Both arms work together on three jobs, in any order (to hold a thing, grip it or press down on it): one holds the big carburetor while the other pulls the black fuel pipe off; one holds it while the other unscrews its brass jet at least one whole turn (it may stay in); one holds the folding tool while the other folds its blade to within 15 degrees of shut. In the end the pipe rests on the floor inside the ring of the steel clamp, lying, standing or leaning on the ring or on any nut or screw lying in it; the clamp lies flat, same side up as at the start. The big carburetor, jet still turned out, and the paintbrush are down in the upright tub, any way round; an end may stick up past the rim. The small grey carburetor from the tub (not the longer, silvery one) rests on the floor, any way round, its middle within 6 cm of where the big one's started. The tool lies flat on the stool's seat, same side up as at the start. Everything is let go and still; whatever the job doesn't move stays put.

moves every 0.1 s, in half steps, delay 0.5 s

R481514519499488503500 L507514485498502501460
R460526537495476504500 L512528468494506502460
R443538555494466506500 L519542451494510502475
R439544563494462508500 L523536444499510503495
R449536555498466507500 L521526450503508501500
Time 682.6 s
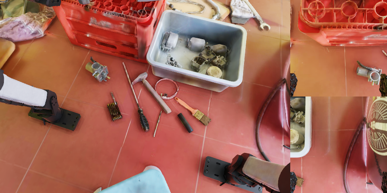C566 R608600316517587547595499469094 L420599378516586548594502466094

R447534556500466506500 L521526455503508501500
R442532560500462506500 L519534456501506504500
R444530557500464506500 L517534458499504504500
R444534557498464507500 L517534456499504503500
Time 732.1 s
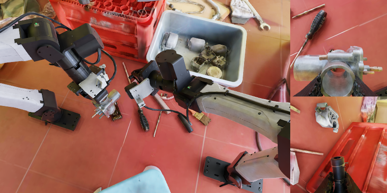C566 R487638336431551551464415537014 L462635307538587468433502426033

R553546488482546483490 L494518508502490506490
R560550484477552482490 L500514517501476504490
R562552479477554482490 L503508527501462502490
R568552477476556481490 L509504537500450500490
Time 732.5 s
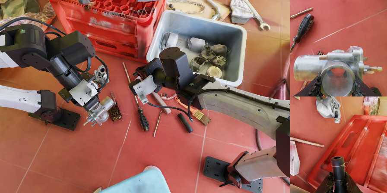C566 R490639339434552554463415538014 L457634301538586465432501427033

R573550477476556481490 L513502544501442497490
R574548477476558481490 L520500552503436497490
R573544477478558480490 L525500559503432497490
R569540479478558480490 L528498564504430494490
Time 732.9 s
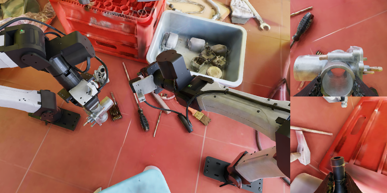C566 R495643340447558562469419550014 L457634301538586465434499425033

R567544479478556478490 L531494566506428494490
R573552477477556476490 L533490567508428491490
R576556474477556476490 L533488567507428489490
R568572481480544477490 L535484566508430487490
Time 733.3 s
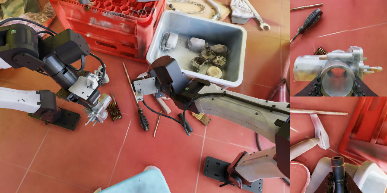C566 R503649339467567566480427565014 L457633303543585471451495413033

R560586490485534480490 L537478565510432486490
R550574491489522480490 L535478558512444485490
R544568498494514483490 L536474562511442483490
R540562505497508486490 L539468565512438481490
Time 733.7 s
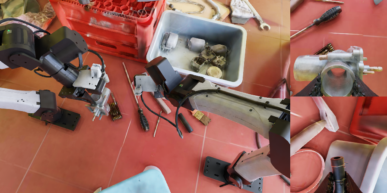C566 R509653340486574565497434575014 L458632308547586481477492403033

R537552502500506487490 L543462570512432481490
R534538495499504485490 L546458573514428478490
R526522489500502487490 L547454577514426478490
R526516489500502487490 L546454577516426478490
